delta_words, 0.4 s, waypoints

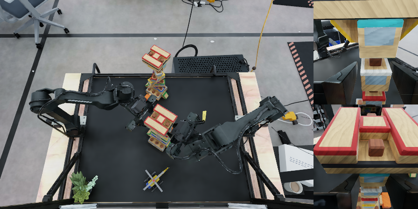R 48 728 221, -72 47 50, 57 0 82, 31. L -10 770 261, 81 18 -56, -57 -1 -82, 46. Camera 1010, 0 91 41, 100 0 0

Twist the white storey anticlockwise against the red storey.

R right 0 close 31 L right 6 down 1 near 4 tipaway 0 open 1
